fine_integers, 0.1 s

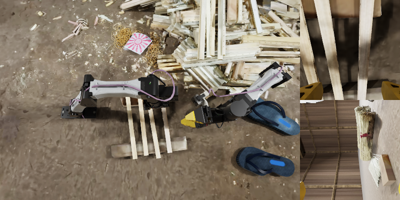R -92 -147 324, -14 99 0, 1 0 -100, 92. L 7 -37 175, 2 -13 -99, 15 -98 13, 60. Camera -221 -3 1031, 28 0 -96, 1 -100 0
-9168,-14654,32361,-15669,-1130,1034,9203,683,-3739,17522,30016,2241,132,6000

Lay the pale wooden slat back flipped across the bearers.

-9168,-14654,32359,-15670,-1137,1047,9220,636,-1090,17958,30697,2282,503,6036
